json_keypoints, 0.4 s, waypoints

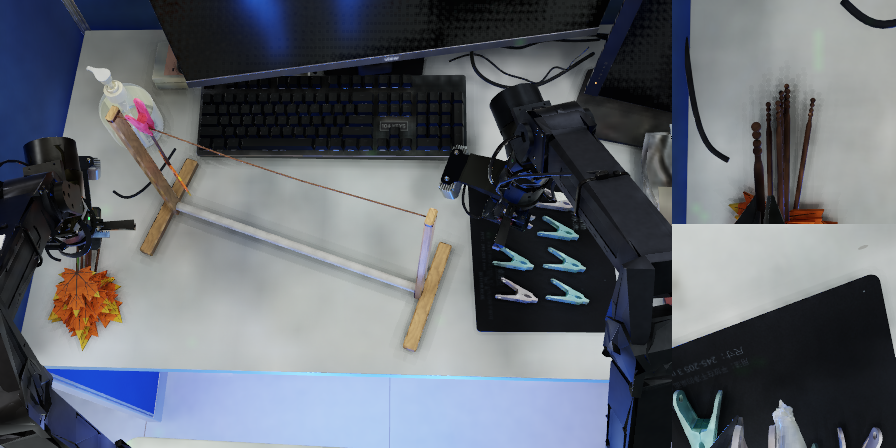R 408 -184 63, 2 7 -100, 95 -32 0, 16. L 353 438 68, 17 31 -93, 14 -95 -29, 2. Camera 7 -19 987, 38 8 -92, 5 -100 -6
{"right": {"points": [405.7, -192.3, 183.1, 391.4, -178.0, 63.5, 425.6, -189.6, 63.4]}, "left": {"points": [332.5, 400.9, 180.5, 354.9, 427.5, 65.1, 351.8, 448.7, 71.6]}}

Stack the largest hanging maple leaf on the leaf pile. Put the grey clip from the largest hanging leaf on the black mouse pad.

{"right": {"points": [401.6, -197.6, 159.7, 390.4, -192.6, 39.9, 409.3, -199.0, 39.6]}, "left": {"points": [339.5, 400.5, 162.2, 350.1, 433.2, 46.8, 346.8, 451.8, 53.5]}}
